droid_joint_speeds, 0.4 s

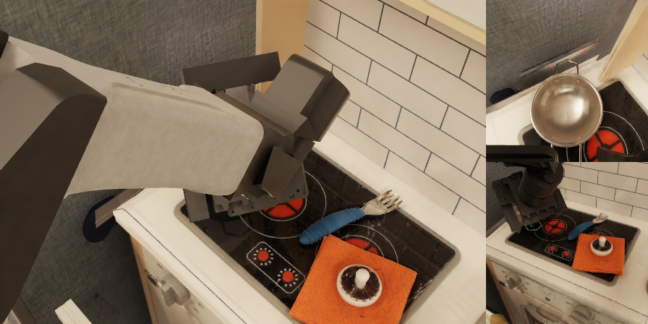R joints 6 100 54 -15 -34 -45, 355 108 40, 34 60 -72, 87 -49 0, 74. Camera 73 -182 597, 45 45 -78, 71 -71 0

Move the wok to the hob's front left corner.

[0.01, 0.03, 0.00, 0.03, 0.01, 0.00, 0.00]
